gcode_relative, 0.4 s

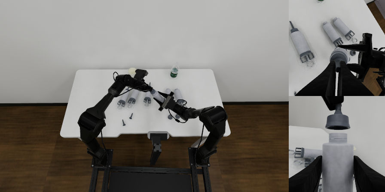R 345 -46 193, 65 75 -9, 74 -60 31, 43. L 349 9 279, 24 -62 -75, -54 -72 43, 6. Camera -164 45 1079, 50 -1 -87, -1 -100 0

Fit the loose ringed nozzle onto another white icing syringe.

T1 G91 G1 X0.0 Y0.0 Z0.0 A0.0 B0.0 C0.0 S30.3
T2 G91 G1 X-1.5 Y-5.9 Z-6.2 A0.0 B0.0 C0.0 S0.0
